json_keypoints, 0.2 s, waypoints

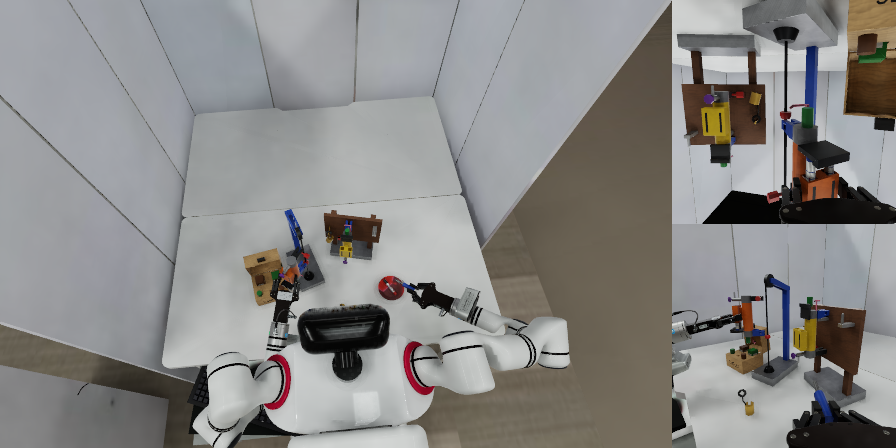R 280 -243 167, 58 77 -26, 80 -60 0, 13. L 335 154 222, 96 -22 19, 23 97 -1, 45. Camera -112 20 1326, 49 -3 -87, -10 -100 -2
{"right": {"points": [210.5, -335.5, 197.7, 266.8, -232.8, 166.9, 292.9, -252.3, 166.8]}, "left": {"points": [220.8, 180.9, 198.3, 342.9, 185.8, 221.3, 328.1, 122.6, 221.8]}}

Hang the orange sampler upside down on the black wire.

{"right": {"points": [210.7, -335.6, 197.8, 272.0, -236.7, 167.0, 288.0, -248.6, 166.9]}, "left": {"points": [221.3, 182.0, 200.4, 341.9, 182.1, 224.6, 329.7, 129.2, 224.9]}}
